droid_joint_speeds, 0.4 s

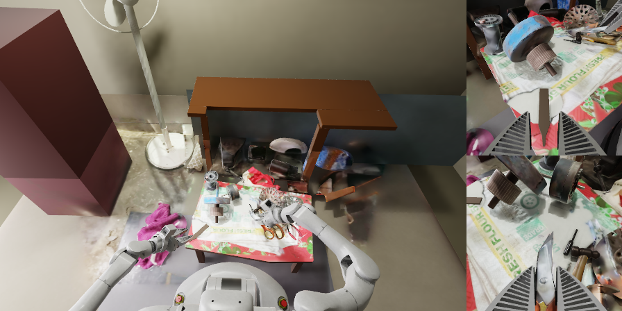R joints -1 -63 -58 -111 60 -58 14, 553 -137 93, 34 42 -84, 77 -64 0, 30. L joints 92 65 -22 -125 -47 33 -23, 448 241 98, 55 -50 -67, -67 -75 0, 41. Camera -87 -20 1337, 66 3 -75, 4 -100 0

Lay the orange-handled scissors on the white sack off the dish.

[-0.20, -0.12, -0.21, -0.13, -0.36, 0.41, 0.19, 1.00, 0.00, 0.00, 0.00, 0.00, 0.00, 0.00, 0.00, 0.65]
